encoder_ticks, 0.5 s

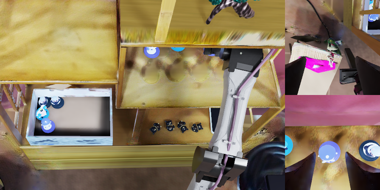R joints -13 108 131 -64 -10 -9, 456 -313 345, 77 0 -64, 1 -100 1, 53. L joints 35 99 124 -93 17 33, 280 391 308, 45 -4 -89, -3 -100 3, 87. Camera -110 -6 1166, 43 -10 -90, -3 -100 9
1900,3273,3536,1322,1937,1942,53,2450,3177,3459,986,2241,2427,87

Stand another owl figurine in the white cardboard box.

1905,3287,3536,1324,1938,1952,54,2450,3177,3459,986,2241,2427,87
